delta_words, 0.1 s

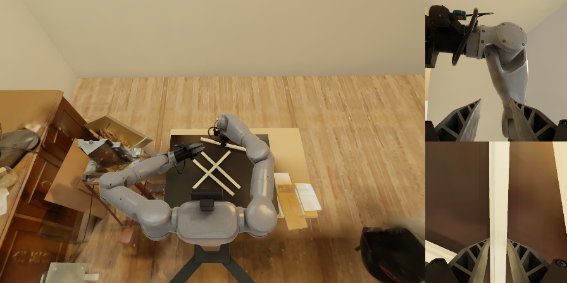R 65 1297 691, 0 100 1, 28 -1 96, 18. L -66 1104 569, 93 -22 29, -25 -97 6, 33. Camera 1392, -1 88 48, 100 1 0

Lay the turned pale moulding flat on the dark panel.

R left 2 down 11 near 1 tipaway 0 close 18 L right 0 tipaway 0 open 1
